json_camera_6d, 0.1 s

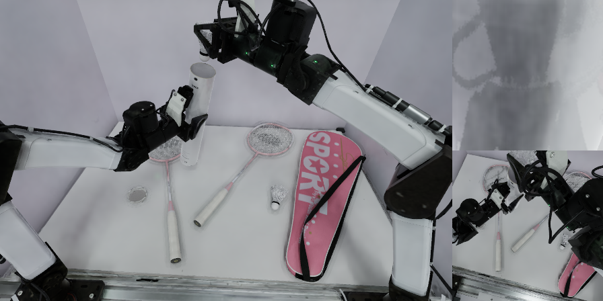R -37 -265 499, -75 -55 37, -65 49 -58, 56. L -90 -116 688, 61 -51 61, 76 60 -26, 64. Camera 670, 2 -75 -66
{"right": {"position": [-0.037, -0.265, 0.499], "rotation": [-0.134, 0.679, 0.722, -0.648, 0.491, -0.582], "gripper": 0.056}, "left": {"position": [-0.090, -0.116, 0.688], "rotation": [0.229, -0.617, -0.753, 0.760, 0.597, -0.257], "gripper": 0.064}}

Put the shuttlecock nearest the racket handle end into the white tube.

{"right": {"position": [-0.040, -0.262, 0.508], "rotation": [-0.119, 0.692, 0.712, -0.655, 0.484, -0.580], "gripper": 0.054}, "left": {"position": [-0.090, -0.113, 0.691], "rotation": [0.234, -0.625, -0.745, 0.759, 0.596, -0.262], "gripper": 0.058}}
